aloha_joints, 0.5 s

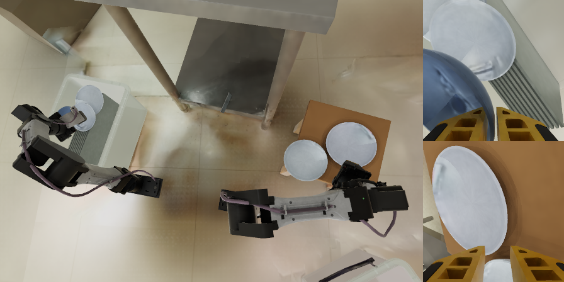R joints -75 82 64 -50 -30 35, 163 -517 368, 58 -19 -79, -77 18 -61, 19. L joints 62 93 62 -37 7 105, 189 547 293, 28 29 -92, -64 -65 -40, 5. Camera 31 -214 1126, 21 17 -96, 17 -98 -14
[1.076, 1.621, 1.088, -0.642, 0.119, 1.834, 0.06, -1.314, 1.427, 1.125, -0.872, -0.529, 0.611, 0.20]

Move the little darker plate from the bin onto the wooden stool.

[1.033, 1.566, 1.058, -0.690, 0.110, 1.865, 0.00, -1.250, 1.382, 1.116, -0.940, -0.495, 0.582, 0.21]
